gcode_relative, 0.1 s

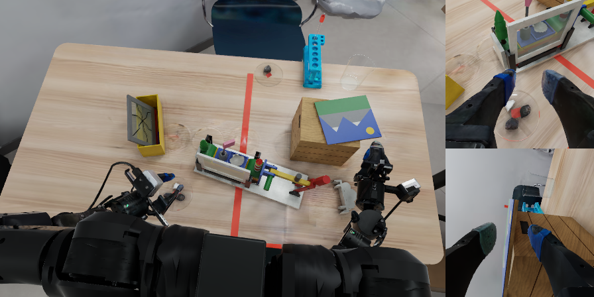R 340 -306 147, 99 -13 -5, -7 -16 -99, 33. L 194 161 138, 67 -60 -43, -68 -74 -2, 27. Camera -6 22 863, 38 5 -92, 13 -99 0

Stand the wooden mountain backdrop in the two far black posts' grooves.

T1 G91 G1 X10.0 Y-0.7 Z-0.9 A0.6 B-0.2 C0.4 S31.9
T2 G91 G1 X0.0 Y0.0 Z0.0 A0.0 B0.0 C0.0 S28.2
